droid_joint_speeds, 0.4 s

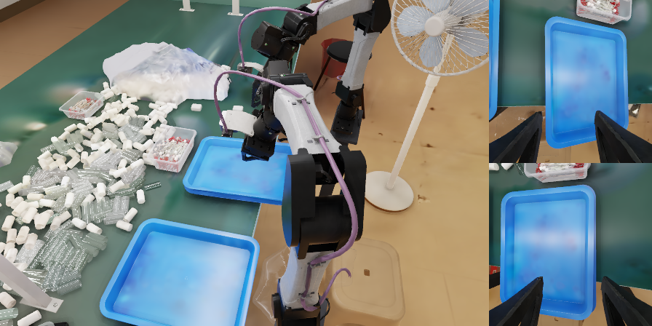R joints 45 89 79 -51 2 37, 273 -132 209, 37 31 -88, 19 -95 -26, 54. L joints -64 91 87 -64 -21 -74, 212 103 231, 47 -16 -87, 18 -95 26, 48. Camera 21 632 750, 25 -66 -71, -94 -35 0

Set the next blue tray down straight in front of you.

[0.00, 0.00, 0.00, 0.00, 0.00, 0.00, 0.41, 0.23, -0.05, -0.87, 0.94, 0.14, 0.20, 0.45]
